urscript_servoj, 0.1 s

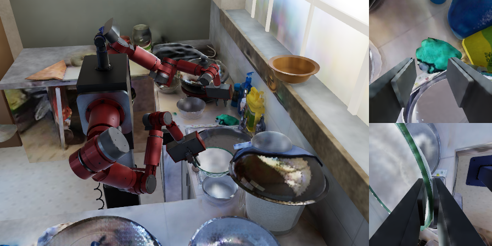R joints 125 -114 34 95 -9 -120 -30, 359 -157 161, 47 -3 -88, -88 9 -47, 7. L joints -142 -83 148 -57 -25 85 -101, 604 390 125, 26 22 -94, 85 -51 12, 40. Camera 153 -1248 1134, 11 82 -56, 99 -14 0
servoj([2.1794, -1.9867, 0.5919, 1.6605, -0.1606, -2.0964, -0.5322]) # right
rq_move(233) # right
servoj([-2.4869, -1.4555, 2.5853, -0.9959, -0.4423, 1.4861, -1.7658]) # left
rq_move(125) # left

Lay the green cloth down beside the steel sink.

servoj([2.1687, -1.9930, 0.5902, 1.6673, -0.1936, -2.1269, -0.4940]) # right
rq_move(255) # right
rq_move(124) # left
